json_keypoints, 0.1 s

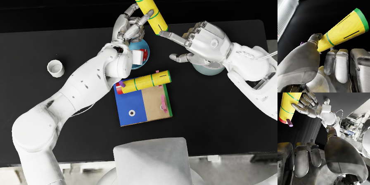R 479 -101 467, 48 65 -60, -53 -33 -78, 70, tips -65 -51 201, -62 -133 200, -30 -76 98, -10 -80 92, 9 -86 81. L 645 -64 367, 33 -89 30, 80 10 -60, 45, tips -49 70 195, -50 126 196, -25 80 96, -5 82 91, 13 87 82. Camera 124 27 1283, 26 -3 -96, -11 -99 0
{"right": {"points": [422.2, -178.9, 538.8, 502.9, -86.4, 502.4, 455.7, -116.2, 432.3], "thumb": [-65.3, -50.7, 200.7], "index": [-62.2, -133.2, 200.2], "middle": [-30.1, -76.1, 98.2], "ring": [-9.9, -80.0, 91.6], "little": [9.1, -86.1, 81.0]}, "left": {"points": [604.8, 43.3, 331.1, 670.8, -60.8, 347.5, 618.8, -67.2, 386.5], "thumb": [-49.3, 69.5, 195.2], "index": [-49.6, 126.1, 196.0], "middle": [-24.9, 80.0, 96.4], "ring": [-5.0, 81.8, 91.4], "little": [13.4, 87.1, 81.5]}}

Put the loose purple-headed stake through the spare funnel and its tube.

{"right": {"points": [422.2, -178.9, 538.8, 503.5, -86.0, 503.3, 455.2, -116.5, 431.4], "thumb": [-65.1, -51.2, 200.8], "index": [-61.9, -132.6, 200.3], "middle": [-30.1, -76.0, 98.3]}, "left": {"points": [622.5, 61.5, 291.5, 709.6, -24.4, 306.8, 672.9, -35.6, 348.4], "index": [-49.5, 126.0, 195.9], "middle": [-24.8, 79.9, 96.5]}}
